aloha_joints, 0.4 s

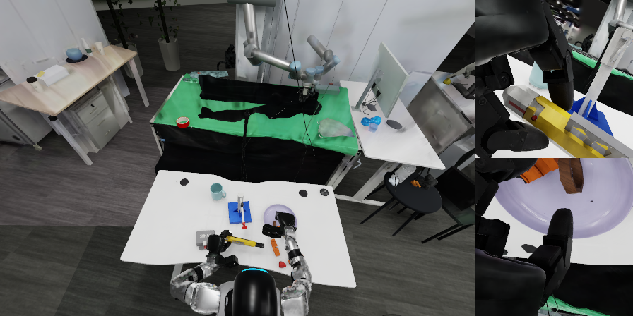R joints -34 -30 28 30 -44 16 3, 393 -167 76, 13 14 -98, 97 19 15, 47, tips -11 55 133, -10 113 131, -48 45 62. L joints -15 43 -62 2 6 13 63, 293 90 87, 53 -48 -70, -77 8 -63, 27, tips 5 -71 131, 6 -103 130, -40 -46 63. Camera -86 56 1163, 66 2 -75, 5 -100 2
[-0.267, 0.749, -1.085, 0.028, 0.107, 0.222, 1.096, 0.27, 0.005, -0.071, 0.131, 0.006, -0.103, 0.130, -0.040, -0.046, 0.063, -0.586, -0.527, 0.490, 0.522, -0.771, 0.284, 0.060, 0.46, -0.011, 0.055, 0.133, -0.010, 0.113, 0.131, -0.048, 0.045, 0.062]

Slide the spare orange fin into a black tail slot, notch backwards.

[-0.267, 0.751, -1.075, 0.031, 0.095, 0.216, 1.093, 0.00, 0.005, -0.071, 0.131, 0.006, -0.104, 0.130, -0.040, -0.046, 0.063, -0.500, -0.761, 0.528, 0.363, -0.760, -0.052, 0.079, 0.44, -0.011, 0.055, 0.133, -0.010, 0.112, 0.130, -0.048, 0.045, 0.062]
